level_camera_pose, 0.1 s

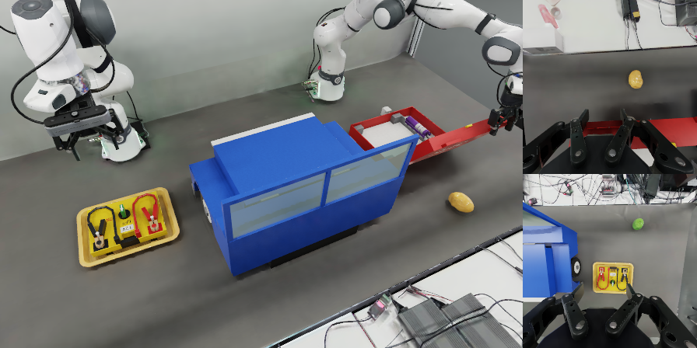R -404 597 660, 1 100 -1, -91 1 -42, 84. L 845 816 1012, 5 99 -13, -92 0 -38, 66. Camera 1077, 0 71 70, 100 0 0
R399649415501600499409501458084 L711704503505599487408500462066

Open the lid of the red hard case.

R399649415501600499409501458085 L712704504506599488409500458085
